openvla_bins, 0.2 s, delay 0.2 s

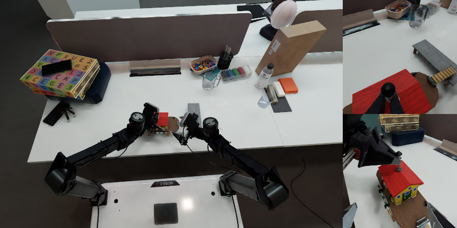R 29 54 901, -83 -26 49, 49 -76 43, 87. L -73 6 933, 48 -42 77, 85 46 -28, 6. Camera 981, -1 -50 -87

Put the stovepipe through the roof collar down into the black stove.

128 128 128 128 128 128 255 128 130 131 128 128 128 0
